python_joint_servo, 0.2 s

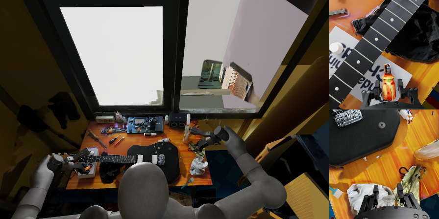R joints 100 68 -106 -86 44 27 63, 469 -281 153, 17 47 -87, 94 -34 0, 36. L joints -89 89 104 -84 -37 21 -60, 375 474 72, 28 -33 -90, -77 -64 0, 35. Camera -115 -46 1165, 69 -2 -73, -3 -100 0
right.servo_j([1.743, 1.193, -1.855, -1.496, 0.773, 0.477, 1.102])
right.gripper.move(0.036)
left.servo_j([-1.545, 1.547, 1.809, -1.465, -0.652, 0.375, -1.053])
left.gripper.move(0.035)

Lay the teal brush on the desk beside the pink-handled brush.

left.servo_j([-1.571, 1.561, 1.786, -1.495, -0.632, 0.414, -1.087])
left.gripper.move(0.036)
